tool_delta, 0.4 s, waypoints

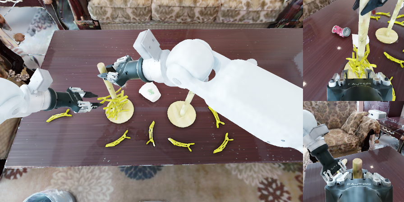R -156 410 305, -81 50 30, 34 0 94, 22. L -206 552 280, 53 77 37, 58 0 -82, 45. Camera 707, 1 89 45, 100 -1 0

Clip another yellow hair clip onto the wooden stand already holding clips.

R500500500500500500487 L466511443524499472506
